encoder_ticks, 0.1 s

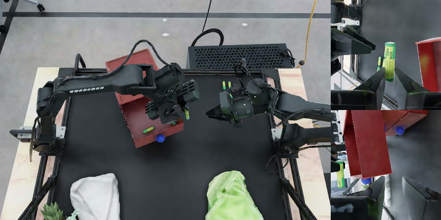R joints -21 52 31 -8 -19 79, 60 -152 203, 0 89 -46, 0 -46 -89, 19. L joints 9 114 115 -52 6 89, 61 -60 253, -1 -62 -78, -13 78 -62, 9. Camera -309 -5 1037, 42 1 -91, 1 -100 -1
1810,2640,2400,1956,1835,2952,19,2150,3348,3351,1456,2114,3065,9

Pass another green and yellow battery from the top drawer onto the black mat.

1834,2631,2383,2016,1849,2978,23,2152,3346,3343,1478,2123,3087,0
